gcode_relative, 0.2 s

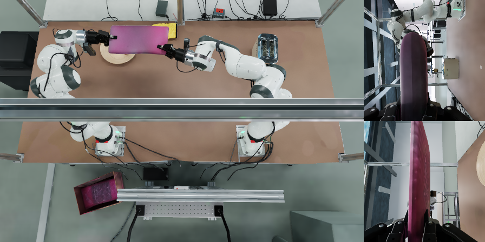R 464 125 1170, 36 93 0, 1 0 -100, 22. L 528 397 1166, -7 -100 -1, 1 1 -100, 33. Camera -307 -9 2358, 25 0 -97, 0 -100 0

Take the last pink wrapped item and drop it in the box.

T1 G91 G1 X1.1 Y0.2 Z-1.0 A0.0 B0.0 C0.0 S0.2
T2 G91 G1 X-1.3 Y0.2 Z-2.3 A0.4 B0.1 C-0.3 S0.0
